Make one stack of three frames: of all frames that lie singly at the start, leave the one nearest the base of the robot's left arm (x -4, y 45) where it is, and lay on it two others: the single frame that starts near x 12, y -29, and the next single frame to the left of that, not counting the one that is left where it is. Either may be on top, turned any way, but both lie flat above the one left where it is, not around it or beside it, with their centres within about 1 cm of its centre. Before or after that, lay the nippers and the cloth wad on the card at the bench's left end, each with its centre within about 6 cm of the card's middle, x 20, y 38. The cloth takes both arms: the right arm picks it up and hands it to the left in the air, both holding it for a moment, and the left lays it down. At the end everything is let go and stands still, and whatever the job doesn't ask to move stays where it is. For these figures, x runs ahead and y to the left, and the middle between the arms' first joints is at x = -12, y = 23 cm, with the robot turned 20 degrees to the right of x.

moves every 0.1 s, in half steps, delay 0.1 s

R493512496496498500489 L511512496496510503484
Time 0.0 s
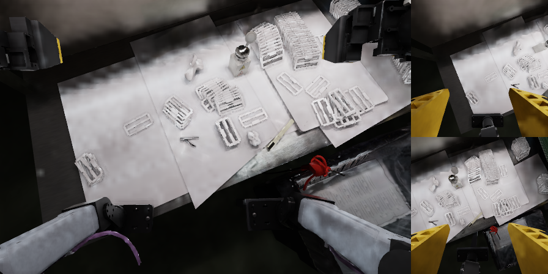C573 R566567311500589546600499502093 L428566308499587549600500501093

R485526490492494498489 L523522494495520506484
R473548482487492498482 L541540489491532509475
R463562475486490497488 L556548486492542512483
R460560473488490496482 L560548483495546515475
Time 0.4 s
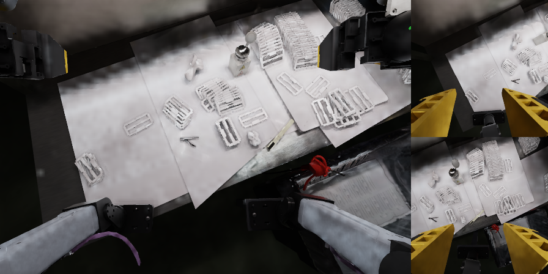C573 R562575309497592538600500507072 L434573306504591542599501489062

R464552473492492494488 L559544485496548516483
R465550476493494492482 L555542488498548517475
R468554475492494494488 L555544489498548517483
R468558475492496494494 L555548489498548517491
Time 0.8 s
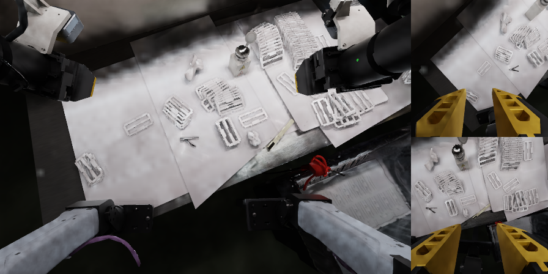C573 R555586304496596529599500516049 L445583303509594534593504464029

R470558476492496494500 L555548489498548517500
R467556477492496494500 L555546489499546515500
R466556478492496494500 L553546489497546514500
R467558477492496494500 L555548489497546514500
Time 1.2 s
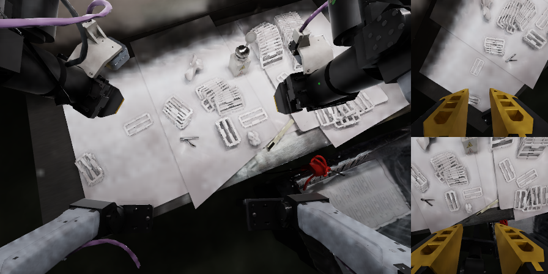C573 R549596301496598521598499522049 L453591301511596527583506444029

R467560477491496495500 L555552489495546515500
R469562478489496495500 L556556490495546515500
R470562480489496495500 L555562492492546516500
R473570482487496494500 L554562491492546516500
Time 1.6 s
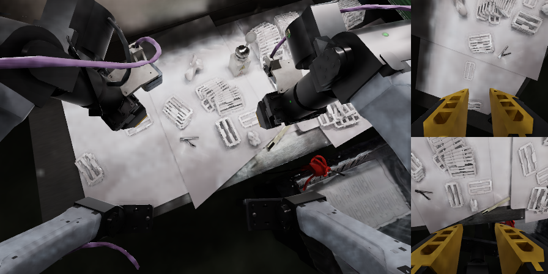C573 R542607296496599514596500529049 L465601297511598519564507424029

R477578484486496493500 L554562491492548516500
R482582487486494493500 L554564491490548515500
R488582489486494493500 L552566490490548515500
R494574495487494494500 L547570490490548515500
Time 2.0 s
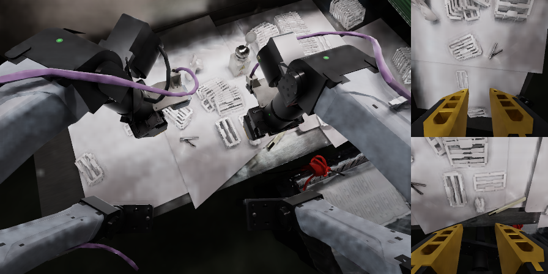C573 R538619293498600504594500534049 L474611295509599510543505410029

R496566498489494495500 L541570489491546513500
R500544500493496496500 L525552495495534511500
R501524498 L517548497495530509500
R500510496 L511544496495528509500
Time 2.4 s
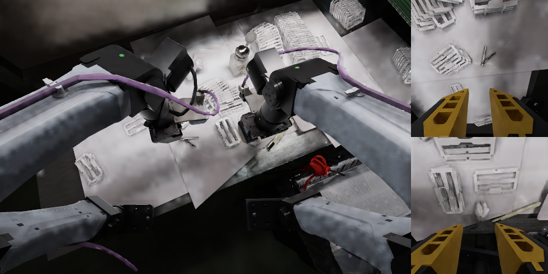C573 R537627294499600502594500534049 L480620294506600505526503403029

R503506490 L510546494495528511500
R505506487495496497500 L506544492493528510500
R505506487495496497500 L501530494495520509500
R504504488 L496526494495518509500
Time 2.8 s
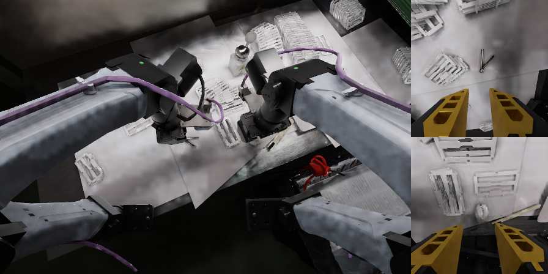C573 R537628294499600502594500535049 L482626294504600502515502401029

R504502493 L496524491495516509500
R504502493 L494528490494516508500
R504502493 L492530489493516510500
R503500495 L494528490493516510500
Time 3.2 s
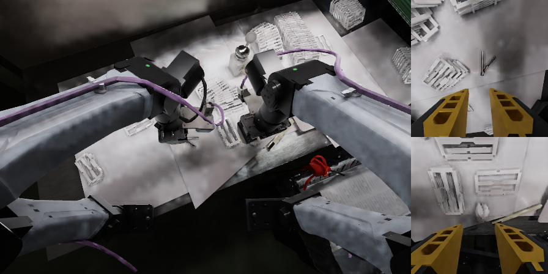C573 R537628294499600501593500536049 L483628295503600502510502400029

R503500495 L494528490494516508500
R502500496 L492522489494512508500
L493516487494510508500
L492512489495508506500
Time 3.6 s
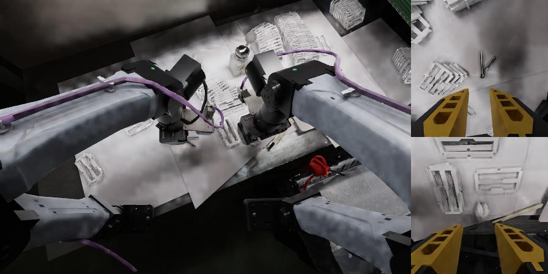C573 R537628293500600500593500536049 L483631295502600501505501400029

L492510489495506506500
L492508489495506506500
L491508487495504506500
L493508487495504506500
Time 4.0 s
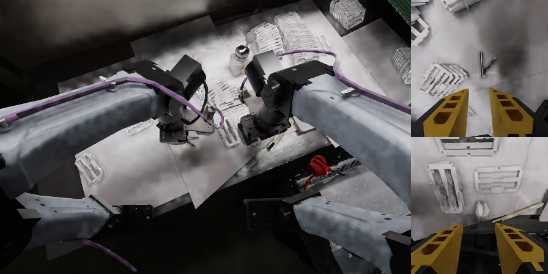C573 R537628293500600500593500536049 L483631295502600501504501400029

L492506489495502506500
L493504492496502504500
L493500492
L495498493
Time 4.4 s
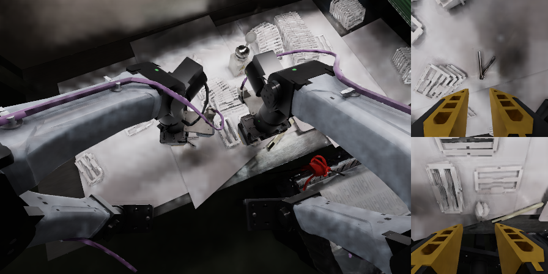C573 R537628293500600500593500536049 L482632294501600500502500400029

L495498493
L496498496
hold
hold
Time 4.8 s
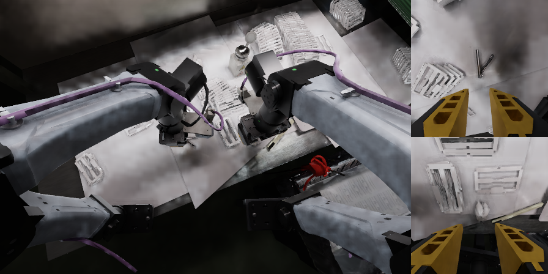C573 R537628293500600500593500536049 L482632293500600499502499400029

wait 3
R505510503 L504508500
R510524503 L510516498
R513538502 L512528499
R510548503 L516534504
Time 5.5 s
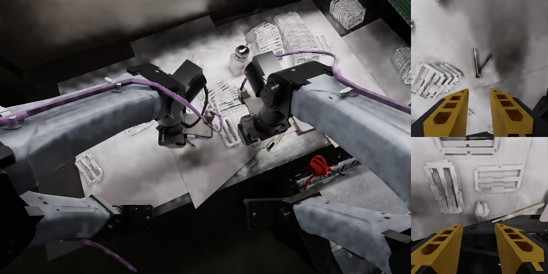C573 R538630292501600498593500537049 L481633292498600497501497400029

R509546509 L518536509504500497500
R506538514507498504500 L518532513506500496500
R503524517507498504500 L517520515507498495500
R501520516507500504500 L516518517507498495500
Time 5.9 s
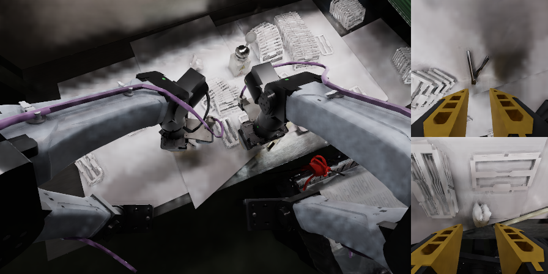C573 R539636291501600497593500537049 L482637291497600496500496400029

R500520513507500504500 L514518516507498495500
R502524510505500503500 L513520513506498496500
R503526508 L512522513504498496500
R503526508 L513522513504498496500
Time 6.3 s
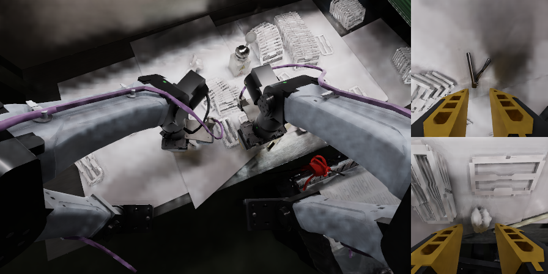C573 R539638292501600498593500538049 L482639291498600497500497400029

R502522510 L513520513504498496500
R502514510 L513514513504498496500
R502510510 L513510513506498496500
R503508508 L513508513506498496500
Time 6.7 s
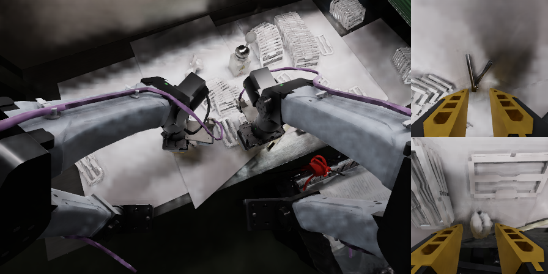C573 R538640292501600498592500538049 L482641291498600497500497400029

R504508506 L512508511504498496500
R504506504 L512508511504498496500
R503506504 L509506509
R501502503 L508504506
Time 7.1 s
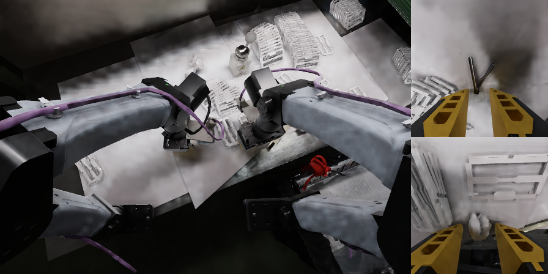C573 R539641293500600499593500538049 L483641292499600498500498400029

L504502504
hold
hold
hold
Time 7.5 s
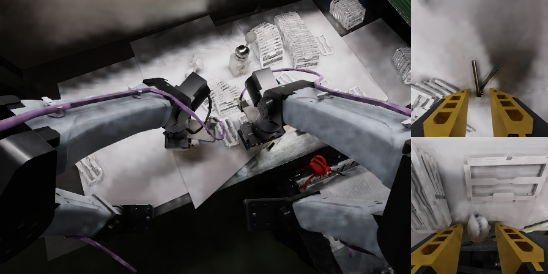C573 R539641293500600500593500538049 L484642293500600499500499400029

hold
R498500499500500500495 L498500499499500502495
R498500499500500500495 L498500499499500502495
R498500499500500500491 L498500499499500502491
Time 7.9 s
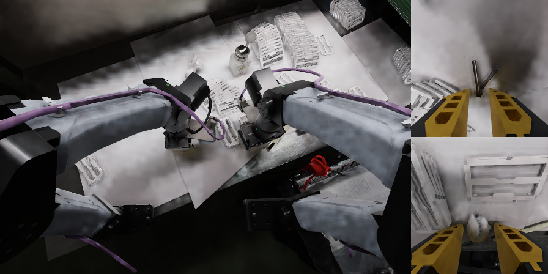C573 R539641293500600500593500538045 L484642293500600499500499400025

R498500499500500500491 L499498497500500500491
R498500499500500500491 L501498498500500500491
R498500499500500500491 L501498498500500500492
R500500500500500500491 L501498498500500500494
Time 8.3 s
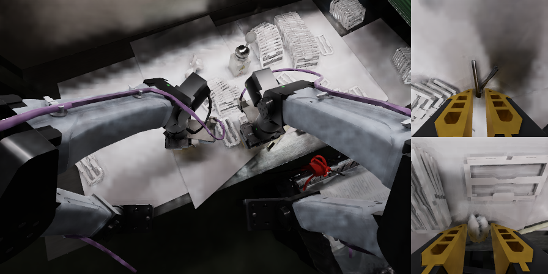C573 R539641293500600500593500538032 L484642293500600499501499400012

R500498500500500500491 L500498500500500500495
R500498500500500500491 L500498500500500500495
R500498500500500500491 L500498500500500500495
R500500500500500500495 L498498499500500500506
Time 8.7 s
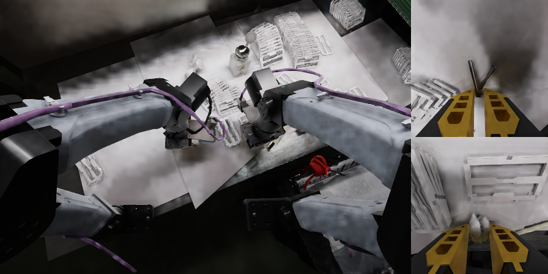C573 R539641293500600500593500538028 L484642293500600499501499400011

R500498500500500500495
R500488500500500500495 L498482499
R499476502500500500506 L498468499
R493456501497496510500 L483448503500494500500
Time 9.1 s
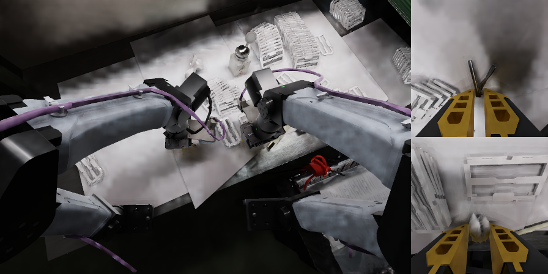C573 R539641293500600499593500538028 L483642293499600499501499400011

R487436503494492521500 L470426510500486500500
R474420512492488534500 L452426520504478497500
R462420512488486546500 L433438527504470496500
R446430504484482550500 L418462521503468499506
